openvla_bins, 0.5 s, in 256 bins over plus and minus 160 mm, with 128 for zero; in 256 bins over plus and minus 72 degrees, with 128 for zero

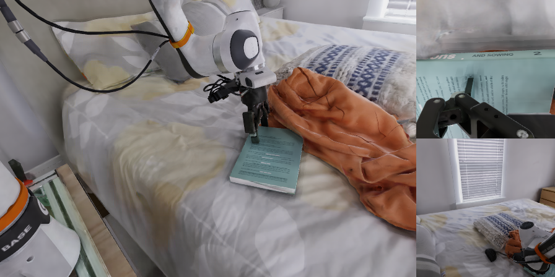R 162 -7 761, 24 89 39, 48 -46 75, 88. Camera 489, -12 -79 -61

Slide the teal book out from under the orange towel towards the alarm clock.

124 138 115 127 126 126 255
